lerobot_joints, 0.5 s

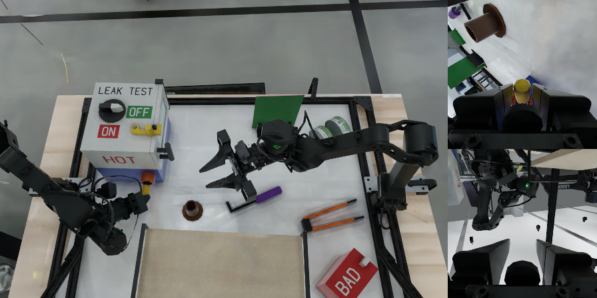R joints -9 101 57 45 -32 1, -8 51 266, -39 92 0, -92 -39 1, 36. L joints -37 69 19 -27 -52 -133, 3 243 66, 54 -59 -60, 3 72 -69, 24. Camera -304 9 1034, 43 0 -90, -1 -100 -1
{"right_j1.pos": -8.5, "right_j2.pos": 101.0, "right_j3.pos": 56.8, "right_j4.pos": 44.6, "right_j5.pos": -32.4, "right_j6.pos": 1.1, "right_grip.pos": 45, "left_j1.pos": -37.4, "left_j2.pos": 69.3, "left_j3.pos": 19.0, "left_j4.pos": -26.6, "left_j5.pos": -52.4, "left_j6.pos": -133.1, "left_grip.pos": 29}

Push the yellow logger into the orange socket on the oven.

{"right_j1.pos": -8.5, "right_j2.pos": 101.0, "right_j3.pos": 56.8, "right_j4.pos": 44.6, "right_j5.pos": -32.4, "right_j6.pos": 1.1, "right_grip.pos": 45, "left_j1.pos": -32.4, "left_j2.pos": 66.6, "left_j3.pos": 18.6, "left_j4.pos": -25.5, "left_j5.pos": -49.7, "left_j6.pos": -126.1, "left_grip.pos": 0}
